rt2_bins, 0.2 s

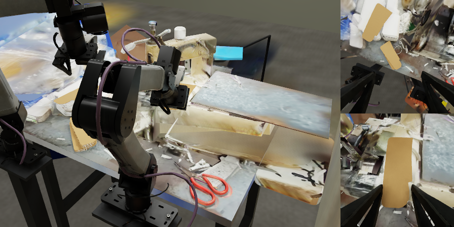R 308 -160 151, 68 19 -71, 26 -96 0, 56. L 194 84 242, 28 12 -95, 39 -92 0, 89. Camera -453 -579 677, 73 41 -55, 49 -87 0

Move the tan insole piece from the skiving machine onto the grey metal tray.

0 130 119 145 128 130 129 107 128 128 128 128 128 128 0
